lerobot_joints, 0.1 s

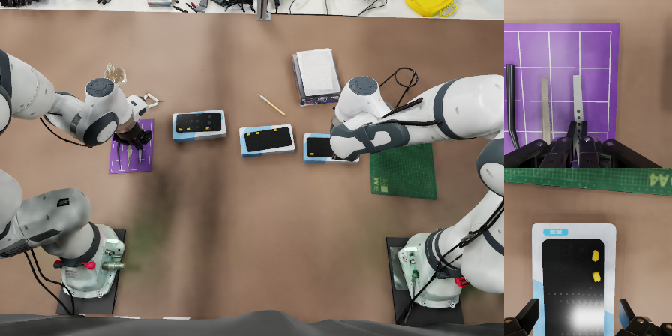R joints 61 11 -21 -145 9 154 120, 355 -245 54, -2 -2 -100, -100 -1 2, 87. L joints 23 8 -33 -160 22 166 -36, 352 439 21, -1 1 -100, 11 -99 -1, 8. Camera -150 25 1118, 36 1 -93, 3 -100 0
{"right_j1.pos": 61.0, "right_j2.pos": 11.3, "right_j3.pos": -21.0, "right_j4.pos": -145.0, "right_j5.pos": 9.5, "right_j6.pos": 153.8, "right_j7.pos": 119.7, "right_grip.pos": 99, "left_j1.pos": 23.3, "left_j2.pos": 8.0, "left_j3.pos": -33.1, "left_j4.pos": -160.4, "left_j5.pos": 21.6, "left_j6.pos": 165.6, "left_j7.pos": -36.5, "left_grip.pos": 9}

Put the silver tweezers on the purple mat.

{"right_j1.pos": 61.0, "right_j2.pos": 13.4, "right_j3.pos": -20.6, "right_j4.pos": -143.7, "right_j5.pos": 10.2, "right_j6.pos": 155.6, "right_j7.pos": 119.7, "right_grip.pos": 100, "left_j1.pos": 21.6, "left_j2.pos": 10.1, "left_j3.pos": -31.4, "left_j4.pos": -158.6, "left_j5.pos": 24.6, "left_j6.pos": 166.3, "left_j7.pos": -38.8, "left_grip.pos": 28}
